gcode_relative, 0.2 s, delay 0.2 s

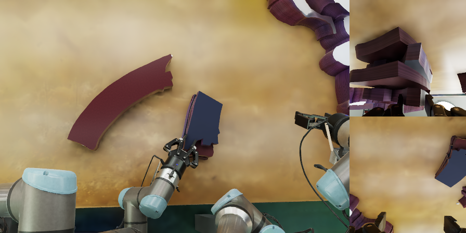R 375 -524 418, 48 1 -88, 0 100 2, 87. L 351 -230 96, 78 -48 -41, 52 85 -1, 35. Camera 147 -1 1236, 25 -15 -96, 0 -99 15

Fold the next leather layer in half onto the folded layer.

T1 G91 G1 X0.0 Y0.0 Z0.0 A0.0 B0.0 C0.0 S87.6
T2 G91 G1 X0.2 Y-0.2 Z0.6 A0.2 B0.0 C0.0 S59.5
